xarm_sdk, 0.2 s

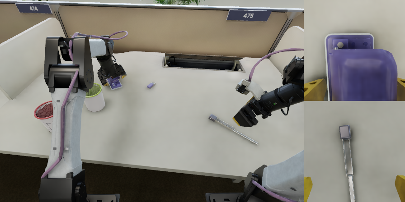R 272 -296 95, 35 34 -87, 67 -75 -3, 94. L 566 222 25, 39 -3 -92, 44 -88 21, 73. Camera -89 33 505, 72 -1 -70, -1 -100 0
right.set_servo_cartesian([271.8, -296.4, 95.1, -178.2, -29.1, 40.9])
right.set_gripper_position(844)
left.set_servo_cartesian([565.8, 222.4, 25.2, 167.3, -19.1, 30.7])
left.set_gripper_position(661)

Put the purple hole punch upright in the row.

right.set_servo_cartesian([271.9, -296.5, 95.1, -178.3, -29.1, 40.9])
right.set_gripper_position(850)
left.set_servo_cartesian([570.2, 224.7, 31.5, 167.2, -20.2, 30.8])
left.set_gripper_position(556)
